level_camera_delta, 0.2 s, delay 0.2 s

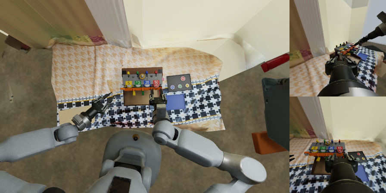R 66 896 136, -3 68 74, 100 1 4, 37. L -181 893 105, 65 35 68, 72 0 -69, 23. Camera 1082, 0 99 11, 100 0 0

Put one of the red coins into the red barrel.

R501503496499500500463 L500500500500500500499
